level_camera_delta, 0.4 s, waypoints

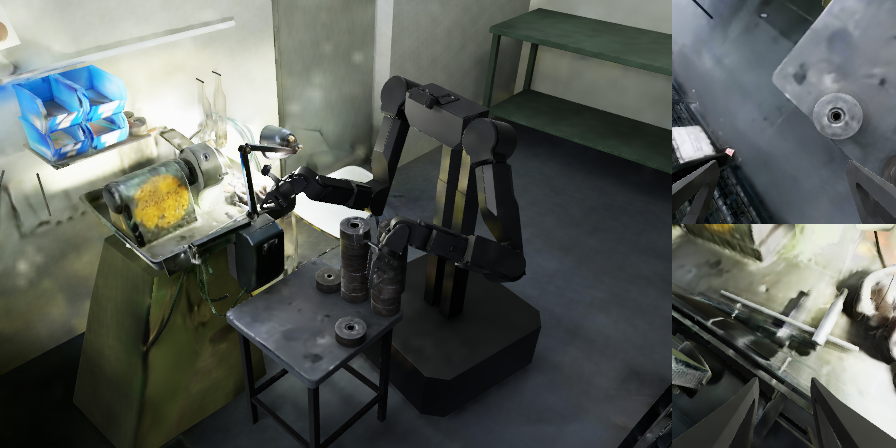R -236 1056 1659, -76 65 9, 19 10 98, 40. L 100 1076 1295, -49 81 -34, -1 38 92, 99. Camera 1332, 0 56 83, 100 0 0

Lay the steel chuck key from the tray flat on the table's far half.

R431527580495548495499 L500500500
